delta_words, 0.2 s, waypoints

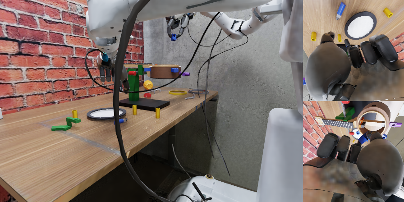R 117 -134 941, -19 97 15, 94 14 30, 18, tips -61 -149 227, -60 -178 227, -30 -140 134, -6 -137 139, 10 -146 127. L -114 107 662, 10 99 8, -57 -1 82, 34, tips -61 149 219, -59 193 219, -28 153 120, -7 157 116, 12 161 110. Camera 242, 0 22 98, 100 0 0

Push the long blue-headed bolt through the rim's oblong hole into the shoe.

R right 0 tipaway 0 close 18t500500500i500500500m500500500 L left 19 down 23 near 14 tipaway 2 ccw 8 tipright 3 open 3i500500500m500500500r500500500
